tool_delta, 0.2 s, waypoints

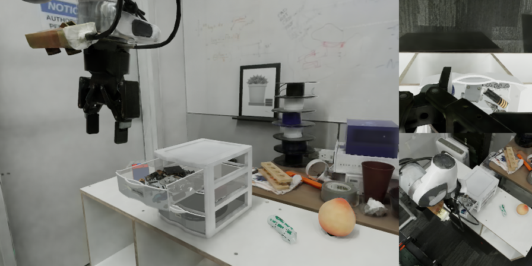R -170 89 436, -12 99 -2, -78 -9 62, 88. Camera 339, -1 19 98, 100 4 0

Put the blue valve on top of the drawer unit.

R423502486508491503500
